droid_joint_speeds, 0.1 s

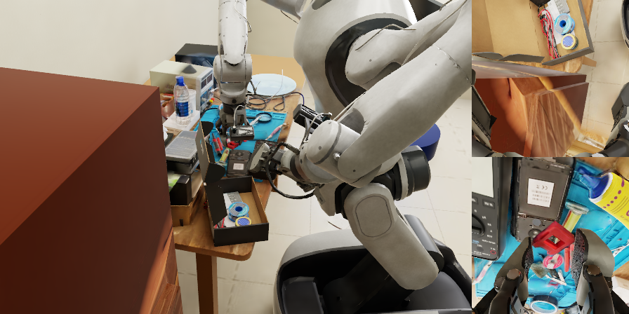R joints -150 68 137 -118 -1 -4 54, 289 -94 89, 0 0 -100, 100 7 0, 40. L joints 51 43 -22 -128 82 -16 52, 213 323 261, 28 -71 -64, -86 11 -50, 120. Camera 349 1063 786, -5 -84 -54, -100 6 0

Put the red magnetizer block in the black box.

[-0.05, 0.15, 0.08, 0.08, 0.03, 0.02, 0.01, 0.96, 0.00, 0.00, 0.00, 0.00, 0.00, 0.00, 0.00, 0.00]
